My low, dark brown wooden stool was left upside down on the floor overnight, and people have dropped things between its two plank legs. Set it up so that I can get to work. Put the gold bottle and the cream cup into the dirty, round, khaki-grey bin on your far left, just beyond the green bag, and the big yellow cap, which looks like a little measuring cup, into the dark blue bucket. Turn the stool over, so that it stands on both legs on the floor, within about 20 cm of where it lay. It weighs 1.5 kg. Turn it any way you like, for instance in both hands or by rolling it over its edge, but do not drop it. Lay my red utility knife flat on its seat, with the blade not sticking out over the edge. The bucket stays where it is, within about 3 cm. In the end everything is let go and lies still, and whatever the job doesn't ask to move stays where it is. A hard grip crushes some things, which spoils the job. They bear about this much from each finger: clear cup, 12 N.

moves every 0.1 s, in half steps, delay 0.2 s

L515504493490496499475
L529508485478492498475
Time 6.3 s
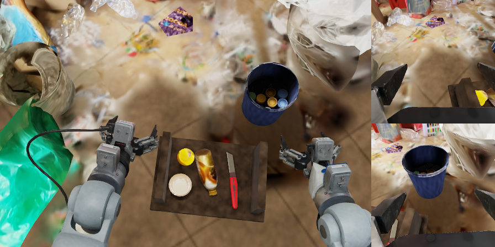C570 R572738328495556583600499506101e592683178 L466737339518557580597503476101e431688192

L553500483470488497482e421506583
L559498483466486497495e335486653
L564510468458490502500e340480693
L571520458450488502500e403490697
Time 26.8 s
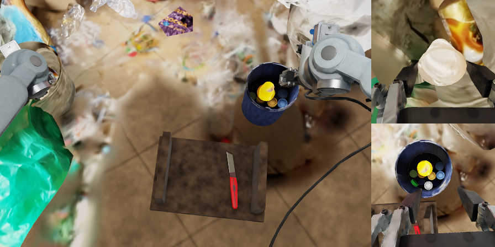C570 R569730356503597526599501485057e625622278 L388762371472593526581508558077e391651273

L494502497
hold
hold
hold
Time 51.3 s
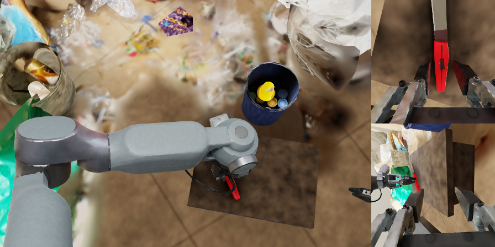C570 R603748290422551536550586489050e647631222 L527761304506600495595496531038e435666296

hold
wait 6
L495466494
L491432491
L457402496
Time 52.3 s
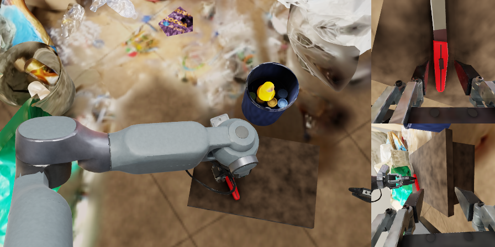C570 R603748290422551536550586489050e647631222 L526760303505600494595497532040e432664296

L424392499
L392410507
L386428510
L406452508
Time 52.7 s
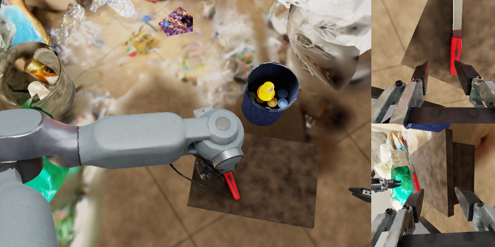C570 R603748290422551536550586489050e647631222 L511741303506600495595496532040e419656295

L438462505
L474480500
L492492501
L502496498
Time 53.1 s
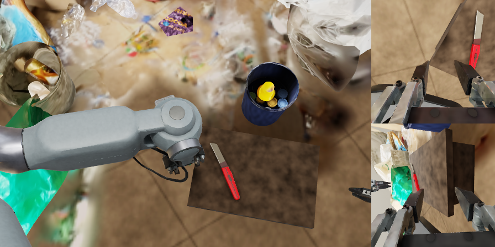C570 R603748290422551536550586489050e647631222 L497735305506600495595496532040e405649290

hold
hold
hold
hold
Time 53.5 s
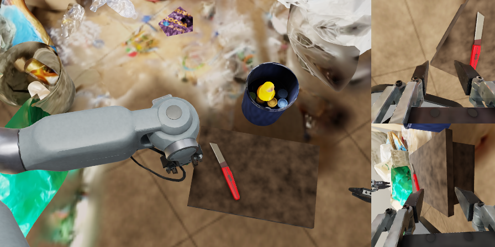C570 R603748290422551536550586489050e647631222 L497734304506600495595496532040e404649290

hold
hold
hold
hold
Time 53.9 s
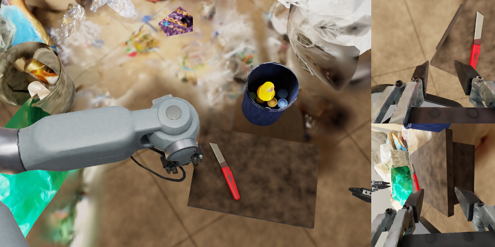C570 R603748290422551536550586489050e647631222 L497734304506600495595496531040e404649290

hold
hold
hold
hold
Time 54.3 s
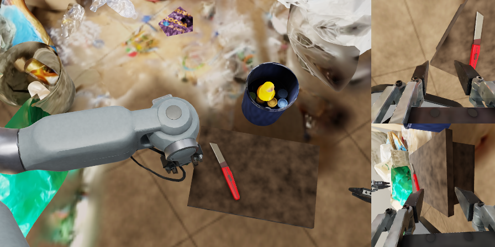C570 R603748290422551536550586489050e647631222 L497734304506600495595496531040e404648290

hold
hold
hold
